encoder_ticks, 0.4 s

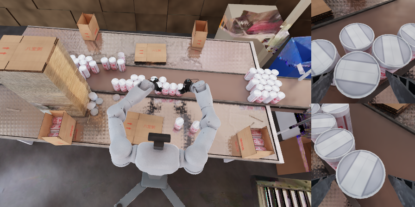R joints -21 -61 20 -38 39 28 46, 659 -166 127, 45 49 -75, 74 -68 0, 81. L joints 21 -68 -12 -57 -73 40 1, 654 41 125, 56 -37 -74, -54 -84 0, 82. Camera -159 10 1365, 46 3 -89, 9 -100 1
1807,1350,2278,1617,2487,2363,2566,81,2283,1280,1912,1400,1220,2507,2054,82

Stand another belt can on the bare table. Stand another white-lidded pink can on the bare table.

1809,1317,2273,1666,2483,2340,2574,27,2280,1252,1921,1444,1227,2500,2043,27
